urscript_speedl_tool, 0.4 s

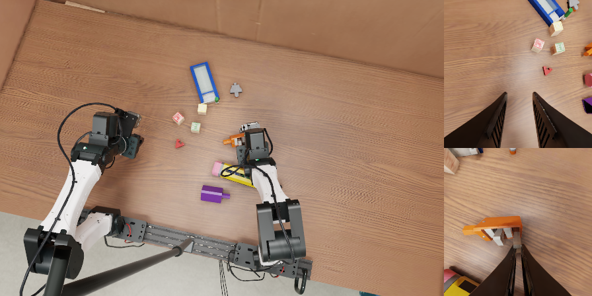R 89 1140 284, -7 87 48, 99 -1 16, 9. L -280 1041 287, 24 88 41, 93 -8 -36, 37. Camera 1172, 0 97 24, 100 0 0

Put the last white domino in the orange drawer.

speedl(in_tool([0.000, 0.000, 0.001, 0.03, -0.01, -0.05]), a=5) # right
rq_move(245) # right
speedl(in_tool([0.000, 0.000, 0.000, 0.00, 0.00, 0.00]), a=5) # left
rq_move(156) # left
